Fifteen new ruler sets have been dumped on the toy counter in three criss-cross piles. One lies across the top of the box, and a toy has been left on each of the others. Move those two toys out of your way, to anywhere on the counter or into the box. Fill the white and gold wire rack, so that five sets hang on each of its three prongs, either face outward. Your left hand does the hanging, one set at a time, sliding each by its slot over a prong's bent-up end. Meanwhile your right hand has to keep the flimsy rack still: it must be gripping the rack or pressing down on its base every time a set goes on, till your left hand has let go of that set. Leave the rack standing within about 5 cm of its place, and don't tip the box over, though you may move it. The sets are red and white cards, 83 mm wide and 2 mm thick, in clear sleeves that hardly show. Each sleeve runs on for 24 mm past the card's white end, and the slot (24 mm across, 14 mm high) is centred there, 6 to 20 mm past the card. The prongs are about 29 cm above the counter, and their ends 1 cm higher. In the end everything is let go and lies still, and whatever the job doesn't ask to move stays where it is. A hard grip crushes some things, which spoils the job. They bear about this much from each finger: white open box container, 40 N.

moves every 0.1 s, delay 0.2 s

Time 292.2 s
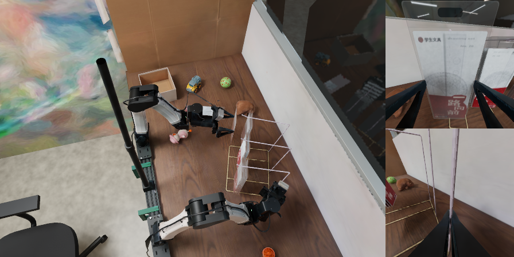C559 R593779346561516578578502438003 L544760410599500487487499401082

L508514501500499504490
L505514502500499503490
L504514502500499503490
L504513502500499503490
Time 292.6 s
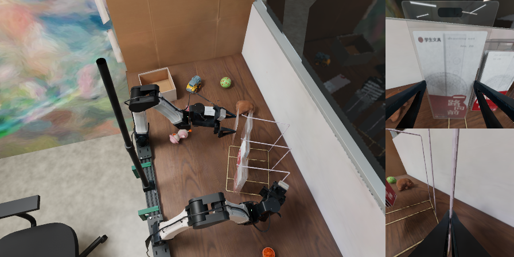C559 R593779346561516578578502438003 L546759409599500486486499401082

L503512502500499503490
L503511503499499503490
L502510502
L502506502
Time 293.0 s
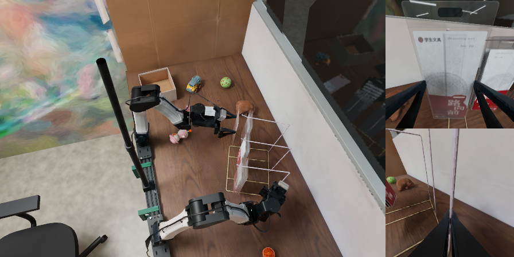C559 R593779346561516578578502438003 L547761409599502486486499401082

L501503502
hold
hold
hold
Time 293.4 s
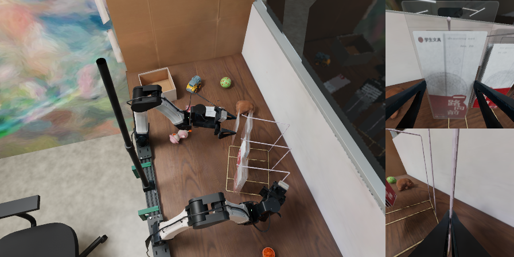C559 R593779346561516578578502438003 L547763409599503486486499401082

L502500500
L504499500
L505500500
L505501500
L506503500
L506503500
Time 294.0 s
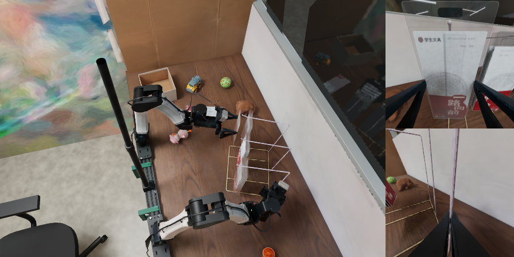C559 R593779346561516578578502438003 L548762409599502486486498401082

L508505500
L509507499
L511509499
L511508498
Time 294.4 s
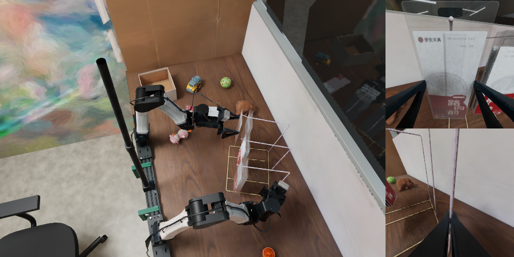C559 R593779346561516578578502438003 L551763410599503486486498401082

L510505498
L508504498
L507503498
L508502498
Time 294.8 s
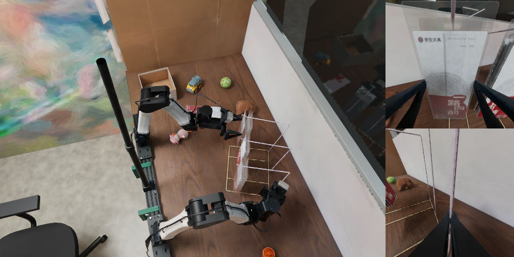C559 R593779346561516578578502438003 L555766409599504486486498401082

L508503498
L507503498
L504502498
L502501499
